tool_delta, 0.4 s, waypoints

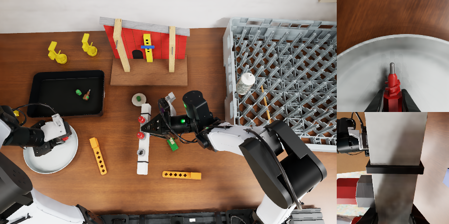R -70 695 211, -96 28 -6, 28 96 2, 24. L -376 773 197, 33 93 17, 43 2 -90, 17. Camera 792, 0 93 36, 100 0 0

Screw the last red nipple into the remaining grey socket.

R509499500496496499488 L522503472502495504486
